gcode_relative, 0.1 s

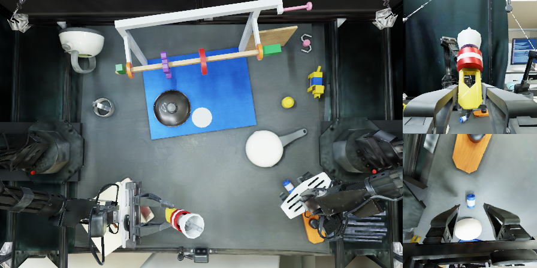R -112 -277 39, -1 0 -100, -60 80 1, 56. L -146 70 244, 0 -94 34, -100 0 -1, 32. Camera 3 -10 870, 6 1 -100, 0 -100 -1

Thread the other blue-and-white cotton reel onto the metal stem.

T1 G91 G1 X0.1 Y0.3 Z-5.6 A0.0 B0.0 C0.0 S55.1
T2 G91 G1 X0.0 Y0.0 Z0.0 A0.0 B0.0 C0.0 S20.0
